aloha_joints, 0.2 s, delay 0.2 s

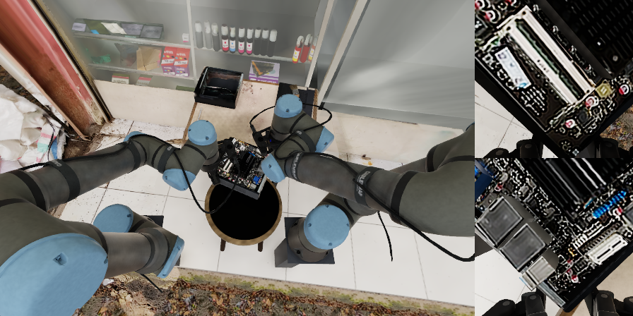R joints -46 -77 -144 -50 92 -68, 301 -187 73, -2 4 -100, 93 38 -1, 42. L joints -117 -78 -143 -47 90 41, 218 43 74, 1 -4 -100, -92 -38 0, 44. Camera -173 -46 968, 47 0 -89, 1 -100 1
[-2.037, -1.361, -2.501, -0.827, 1.565, 0.710, 0.51, -0.803, -1.336, -2.509, -0.877, 1.600, -1.194, 0.48]

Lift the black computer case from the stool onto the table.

[-2.008, -1.413, -2.454, -0.820, 1.561, 0.828, 0.16, -0.832, -1.331, -2.507, -0.875, 1.602, -1.138, 0.14]
